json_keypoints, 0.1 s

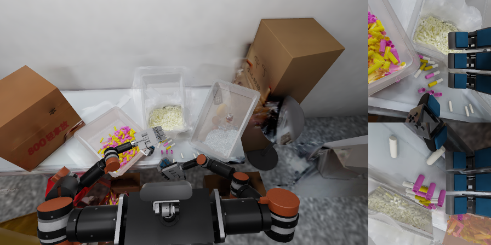R 415 5 1, 90 -3 -43, -4 -100 -1, 10, tips -99 -72 131, -85 -90 120, -61 -107 117, -35 -121 111. L 477 106 205, 38 6 -92, 74 -62 26, 25, tips -99 68 134, -93 106 130, -66 119 127, -38 132 120. Camera -103 -37 1370, 53 -4 -84, -5 -100 1
{"right": {"points": [307.3, 9.4, 53.3, 415.9, 20.1, 1.2, 414.6, -9.7, 1.0], "thumb": [-98.9, -72.4, 130.8], "index": [-85.3, -90.1, 119.9], "middle": [-60.7, -106.5, 116.6], "ring": [-34.7, -120.5, 111.3]}, "left": {"points": [431.9, 97.9, 315.6, 494.0, 91.4, 210.6, 460.4, 119.6, 198.8], "thumb": [-99.4, 68.1, 133.9], "index": [-93.1, 105.6, 129.7], "middle": [-65.9, 119.2, 126.6], "ring": [-38.4, 131.6, 119.6]}}

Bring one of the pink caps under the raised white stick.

{"right": {"points": [309.2, 11.1, 53.0, 418.0, 23.2, 1.1, 416.6, -9.2, 0.9], "middle": [-60.4, -106.1, 116.2], "ring": [-34.5, -120.1, 110.8]}, "left": {"points": [432.2, 98.0, 315.9, 495.1, 90.7, 211.2, 459.7, 120.4, 198.8], "thumb": [-99.7, 68.8, 133.4], "index": [-93.1, 105.7, 129.7], "middle": [-65.9, 119.3, 126.7], "ring": [-38.9, 132.5, 120.3]}}
